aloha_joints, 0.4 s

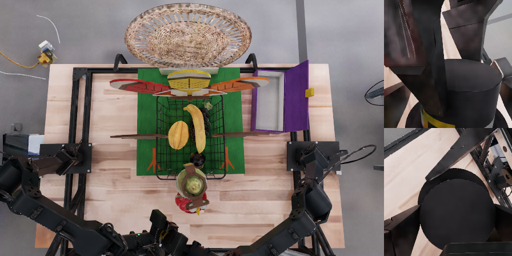R joints 37 128 120 -44 34 -27, -262 48 202, 13 74 -66, 56 49 66, 61. L joints -40 99 76 -24 -22 -11, -256 61 192, -13 -73 -67, -95 30 -13, 79. Camera -2 -3 920, 13 -1 -99, 0 -100 1
[-0.703, 1.719, 1.334, -0.411, -0.385, -0.188, 0.99, 0.646, 2.230, 2.091, -0.763, 0.590, -0.472, 0.77]

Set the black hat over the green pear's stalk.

[-0.705, 1.721, 1.334, -0.411, -0.384, -0.189, 0.47, 0.646, 2.230, 2.091, -0.764, 0.591, -0.473, 0.26]
